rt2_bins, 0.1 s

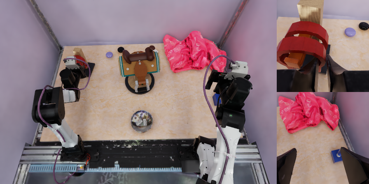R 266 -374 296, 95 -20 -25, -21 -98 0, 89. L 486 339 122, 99 -1 -11, 0 -100 9, 13. Camera -161 -26 951, 49 2 -87, 0 -100 -3

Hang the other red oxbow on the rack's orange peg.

0 128 128 128 128 128 128 3 128 128 128 128 128 128 183
